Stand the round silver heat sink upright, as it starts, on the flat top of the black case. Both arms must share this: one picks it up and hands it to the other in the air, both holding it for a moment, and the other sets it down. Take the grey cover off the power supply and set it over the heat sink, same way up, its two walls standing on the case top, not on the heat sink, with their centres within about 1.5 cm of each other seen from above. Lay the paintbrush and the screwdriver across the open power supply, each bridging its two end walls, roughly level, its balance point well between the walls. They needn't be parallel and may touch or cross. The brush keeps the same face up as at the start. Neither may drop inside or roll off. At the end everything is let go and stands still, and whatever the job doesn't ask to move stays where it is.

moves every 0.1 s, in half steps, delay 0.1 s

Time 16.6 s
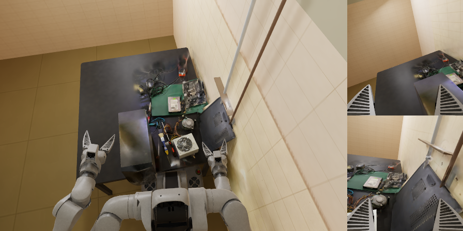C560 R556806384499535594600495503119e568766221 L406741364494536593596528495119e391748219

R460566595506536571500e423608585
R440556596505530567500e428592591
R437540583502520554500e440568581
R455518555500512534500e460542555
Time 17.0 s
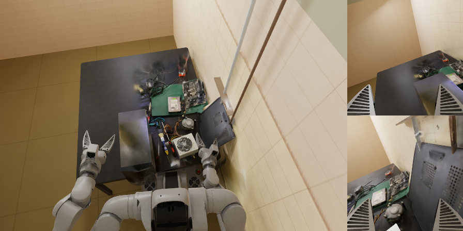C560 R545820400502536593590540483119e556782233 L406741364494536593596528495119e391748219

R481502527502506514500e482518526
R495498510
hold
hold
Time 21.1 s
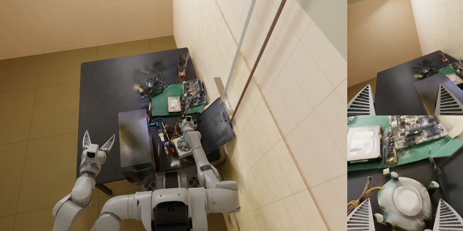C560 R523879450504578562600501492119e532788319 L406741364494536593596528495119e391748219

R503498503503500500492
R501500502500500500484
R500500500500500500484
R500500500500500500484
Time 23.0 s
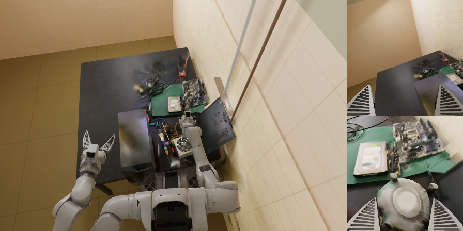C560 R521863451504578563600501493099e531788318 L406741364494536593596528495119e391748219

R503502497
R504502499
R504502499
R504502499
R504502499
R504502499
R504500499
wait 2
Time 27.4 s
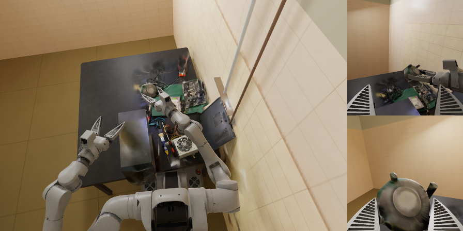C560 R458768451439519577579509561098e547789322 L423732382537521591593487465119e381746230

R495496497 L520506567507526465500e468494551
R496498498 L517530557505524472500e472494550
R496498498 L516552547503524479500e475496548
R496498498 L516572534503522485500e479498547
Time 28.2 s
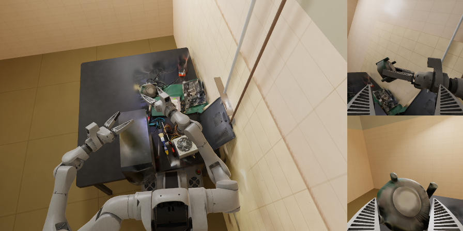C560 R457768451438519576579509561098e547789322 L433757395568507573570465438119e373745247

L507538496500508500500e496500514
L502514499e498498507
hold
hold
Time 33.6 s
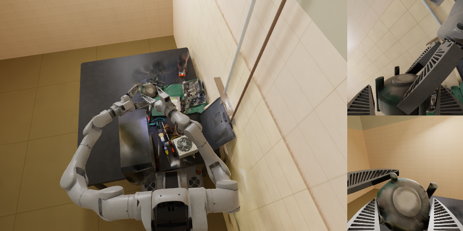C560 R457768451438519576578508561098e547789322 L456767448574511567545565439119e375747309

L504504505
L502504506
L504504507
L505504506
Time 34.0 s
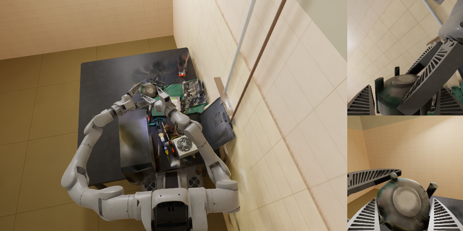C560 R457768451438519576578508561098e547789322 L457767449574511567545565439119e375747310

L503504503
L503506503
L503506503
L501504502
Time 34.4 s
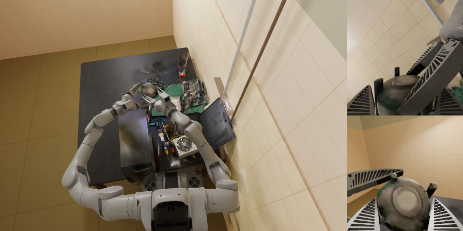C560 R457768451438519576578508561098e547789322 L458767449574511567545565439119e376747311

L498504501
L500504500500500500491
L500504500500500500491
L502502499500500500483
L502502499500500500483
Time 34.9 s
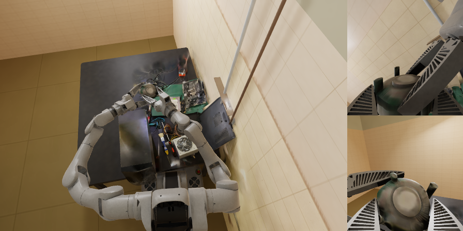C560 R457768451438519576578508561098e547789322 L457767450574511567545565439106e376748311

L500502500500500500483
L500502500500500500483
L500502500500500500491
L502502499500500500491
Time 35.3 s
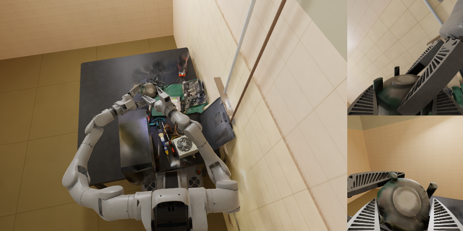C560 R457768451438519576578508561098e547789322 L457767450574511567545566439105e376748311

L502502499500500500491
hold
hold
hold
R500500500500500500514
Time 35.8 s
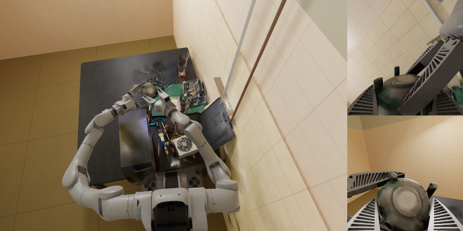C560 R457768451438519576578508561098e547789322 L457767450574511567545566439105e376748311

R500500500500500500510
R500500500500500500507
hold
hold
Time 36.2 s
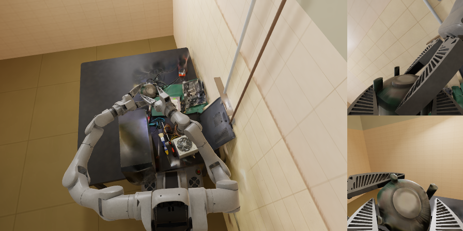C560 R457768451438519576578508561106e548789321 L458768449574512567545566439105e376748311

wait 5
R517494477
R535488454
R545496451
R537502457
R532504467
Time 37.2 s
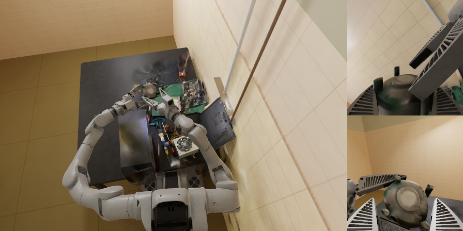C560 R463764442438518576578508562106e551791318 L458768449574512567545566439105e376748311

R529504472
R523504478
R518504482
R517504486
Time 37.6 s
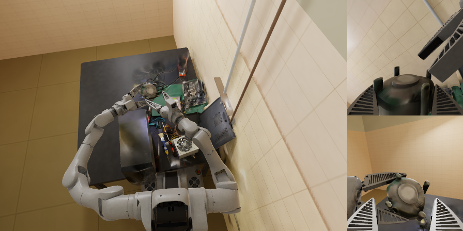C560 R466763437438518576578508562106e553793314 L458768449574512567545566439105e376748311

R515506490
R513506491
R513506491
R513504491
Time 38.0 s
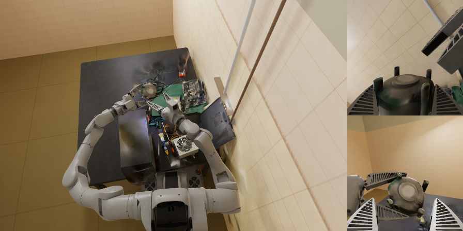C560 R468763435438518576578508562106e554793313 L458768449574512567545566439105e376748311

R513504491
R512506495
R509508498
R506506500
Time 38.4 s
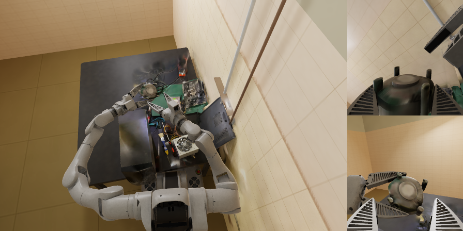C560 R469763434438518576578508562106e555793312 L458768449574512567545566439105e376748311

R506506500e508498503
R506506500e508498503
R505502503
hold
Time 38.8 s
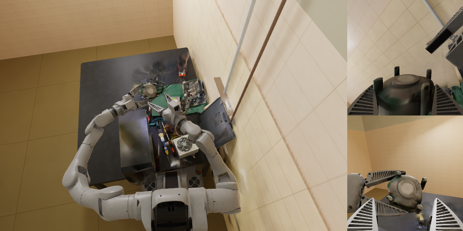C560 R470763434438518576578508562106e556793312 L458768449574512567545566439105e376748310

hold
L495504497496498498490e498502494
L480516486491498492490e494506481
L461536467480498486490e490514464
L446554449473496481490e488520447
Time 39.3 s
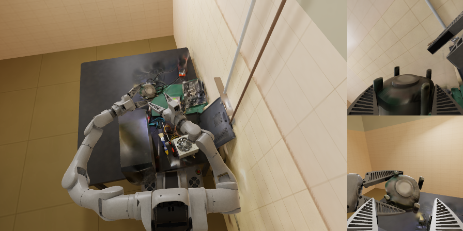C560 R470763434438519576578508562106e556793312 L454768447573511567549559436105e375749306

L439566432466496476490e485520431
L440574415461500473490e485516424
L441566403462500472490e486510420
L445554397464502470490e486502417
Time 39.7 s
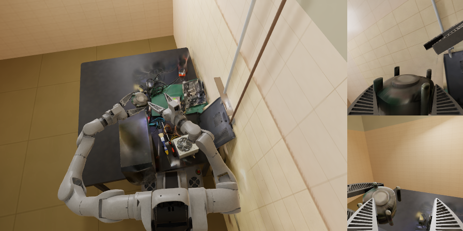C560 R470763434438519576578508562106e556793312 L440775433574511566560533427105e372751293

L456544393465504472490e488494421
L462530401469506476490e490488430
L475520413476506481490e491484444
L485514431481506484490e495486457
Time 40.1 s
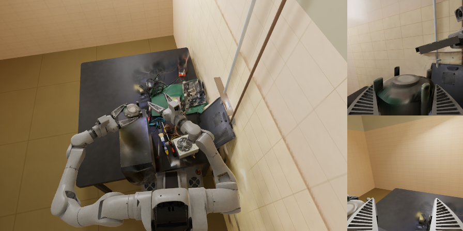C560 R470763434438519576578508562106e556793312 L432776415578509562562508422105e370750280

L495512454489504491490e496490474
L499510480495502497490e499496490
L501506492
hold
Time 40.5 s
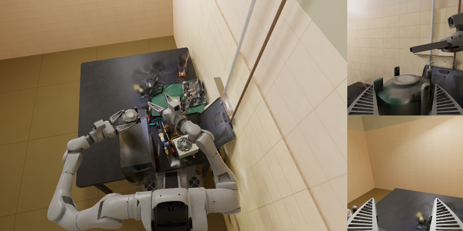C560 R470763434438519576578508562106e556793312 L431778410579508560560501420105e369748276

hold
hold
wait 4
L500512500
L500524500
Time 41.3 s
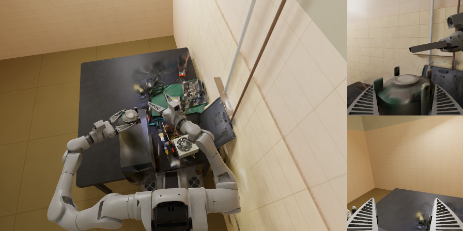C560 R470763434438519576578508562106e556793312 L431778409580508560560501420105e370749276

L500530500
L498528501
L500522503
L500520503
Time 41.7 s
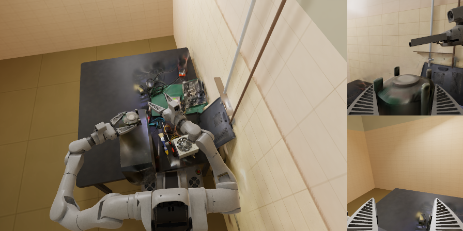C560 R470763434438519576578508562106e556793312 L431784409580509560560500420105e370751277

L498522501
L498520501
L500512503
L501508502
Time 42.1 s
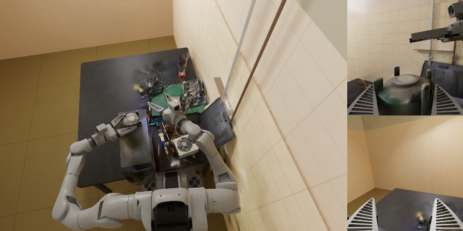C560 R470763434438519576578508562106e556793312 L431788409579508560560500420105e371753278

L500510500
L500508500
L500506500
L500504500
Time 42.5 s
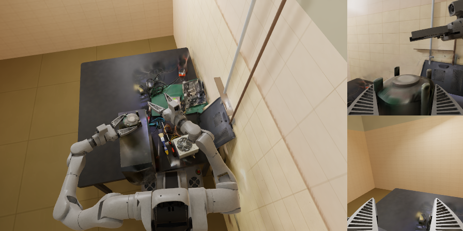C560 R470763434438519576578508562106e556793312 L431789409579508560560501420105e371754278

hold
L501502502501500502516
L501502502501500502516
L501502502500500500512
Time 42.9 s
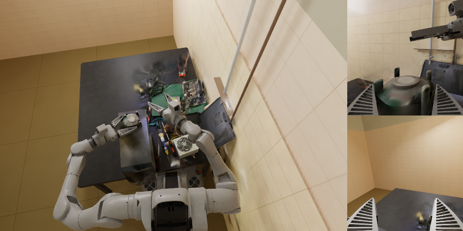C560 R470763434438519576578508562106e556793312 L431789409579508560560501420117e372754278

hold
L500504500
L500504500
L500504500
L500504500
L500504500
L497494497
L493480495
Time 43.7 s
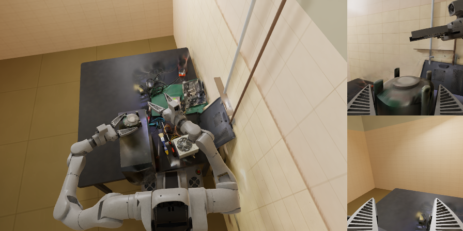C560 R470763434438519576578508562106e556793312 L431789409579508560560501420118e371754278

L491472492
L492474491
L492476491
L493476492
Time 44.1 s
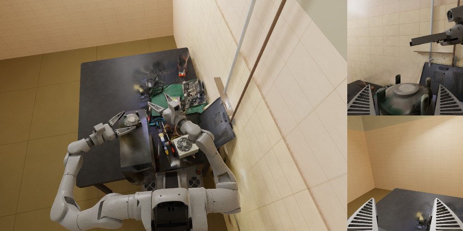C560 R470763434438519576578508562106e556793312 L429783408579508560560501420118e370751276

L496482493
L496480493
L495476494
L493474492
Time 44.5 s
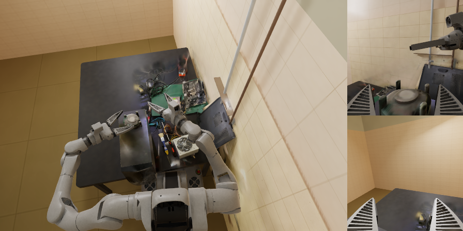C560 R470763434438519576578508562106e556793312 L427778407579508560560501420118e369748274

L495476491
L498476491
L498476491
L495476491
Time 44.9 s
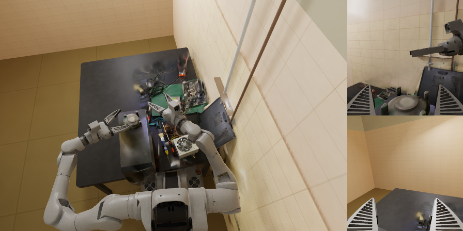C560 R470763434438519576578508562106e556793312 L425772406579508561561501421118e368745272

L496478493
L500490494
L503498495
L503500497
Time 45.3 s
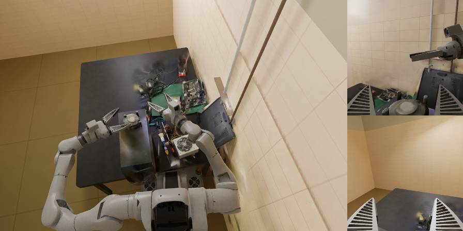C560 R470763434438519576578508562106e556793312 L425770405579508560561501420118e368743271

hold
hold
R503516500495500504500e499502493
R510558499485498510500e508510469
R526618493473496521500e518518438
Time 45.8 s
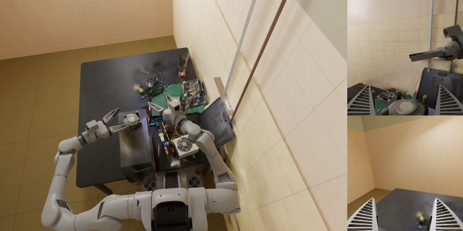C560 R471767434437519575578513562106e557794308 L425769405579508560561501420118e368743271

R548670485465498530500e531524405
R577706470461502534500e539522380
R613724453462508535500e542512364
R645726433465514533500e545500356
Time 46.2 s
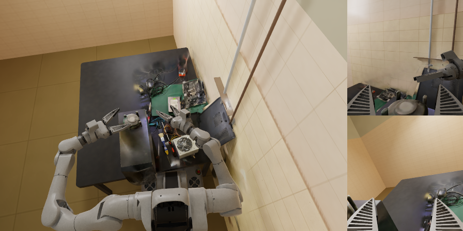C560 R485801431433520571571545555106e563797290 L425769405579508560560501420118e368743271

R670716412469520529500e545488359
R679690399476522521500e543476368
R670658394482520513500e535470388
R639616404490516506500e528472413
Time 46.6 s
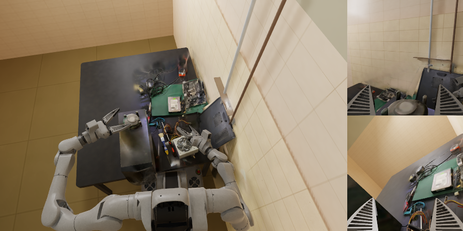C560 R520836414440521577568563536106e571795268 L425769405579508560560501420118e368743271

R586570431494510502500e517480443
R537532466e506490474
R508508488
R502500496
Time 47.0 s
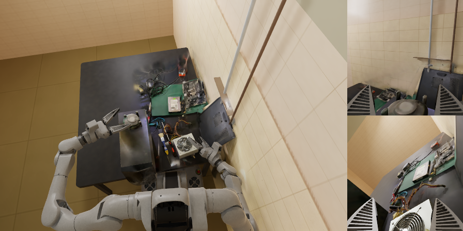C560 R530845406443522579569565532106e573792259 L425769405579508560560501420118e368743271

hold
hold
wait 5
L503500503e500502503
L506498510497500497500e501504507
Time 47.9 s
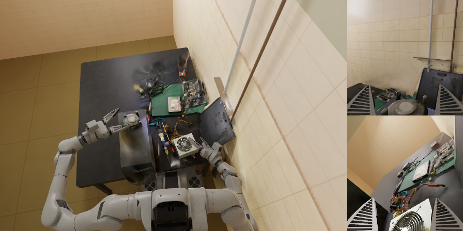C560 R530845406443522579569565532106e573792259 L425770405580508560560501420118e368743271

L513494521496498493500e500506516
L519490534495496491500e501510523
L529490543492496488500e503512531
L539484551491498487500e503512540
